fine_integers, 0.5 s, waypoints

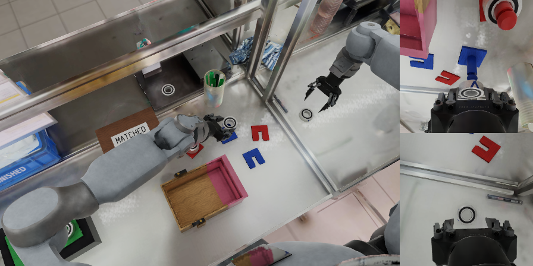R 425 -512 65, -7 25 -97, 96 27 0, 66. L 472 -182 99, 18 -69 -71, 97 25 0, 52. Camera 129 85 988, 37 -17 -91, -42 -91 0
42534,-51215,6485,-17729,-23282,-2345,6564,47238,-18195,9865,14948,19398,-6240,5183

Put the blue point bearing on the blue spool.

42408,-51380,6279,-17759,-23249,-2252,6578,47564,-18018,6617,14845,19487,-6225,3996
